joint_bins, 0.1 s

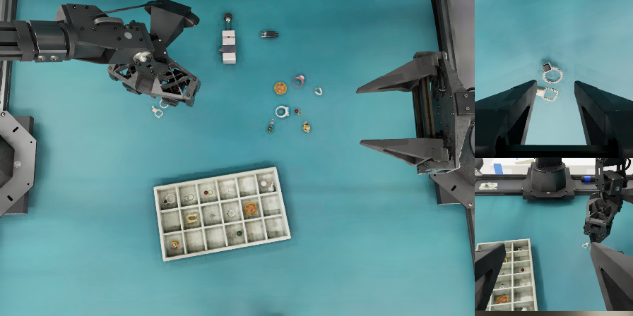R joints -2 -54 71 -1 -12 1, 4 -181 273, 1 100 -9, 100 -1 0, 64. L joints 20 13 25 0 52 -48, 124 127 41, 0 0 -100, -36 -93 0, 29. Camera -152 -8 794, 20 0 -98, -2 -100 0

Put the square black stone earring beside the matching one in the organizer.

128 128 128 128 128 128 255 128 128 129 128 127 128 115
